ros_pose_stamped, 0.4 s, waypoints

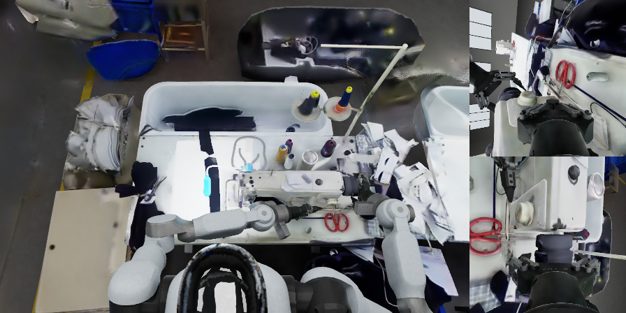R 415 -481 145, 60 10 -79, 80 0 61, 97. L 333 -356 92, 22 -86 -47, -20 43 -88, 0. Camera 7 -23 1416, 39 1 -92, 0 -100 -1
right_pose: {position: {x: 0.4150, y: -0.4808, z: 0.1453}, orientation: {x: 0.658, y: 0.680, z: 0.261, w: 0.191}}
right_gripper: {position: 0.0975}
left_pose: {position: {x: 0.3327, y: -0.3563, z: 0.0923}, orientation: {x: -0.147, y: 0.843, z: -0.515, w: 0.042}}
left_gripper: {position: 0.0000}

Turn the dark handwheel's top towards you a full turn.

right_pose: {position: {x: 0.4164, y: -0.4819, z: 0.1459}, orientation: {x: 0.660, y: 0.683, z: 0.253, w: 0.185}}
right_gripper: {position: 0.0844}
left_pose: {position: {x: 0.3325, y: -0.3563, z: 0.0923}, orientation: {x: -0.147, y: 0.844, z: -0.515, w: 0.042}}
